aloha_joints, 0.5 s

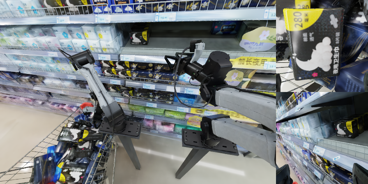R joints 19 47 13 43 -31 18, 248 -24 104, 64 76 13, 76 -60 -24, 75. L joints 47 141 47 -8 -36 -71, 86 434 -319, -53 29 -80, 80 47 -36, 98. Camera -244 2 404, 65 21 -73, 20 -97 -10
[0.818, 2.457, 0.826, -0.134, -0.625, -1.245, 1.00, 0.330, 0.816, 0.220, 0.746, -0.541, 0.322, 0.76]

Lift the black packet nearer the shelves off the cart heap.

[0.821, 2.465, 0.830, -0.151, -0.627, -1.246, 1.00, 0.330, 0.816, 0.220, 0.746, -0.541, 0.322, 0.75]
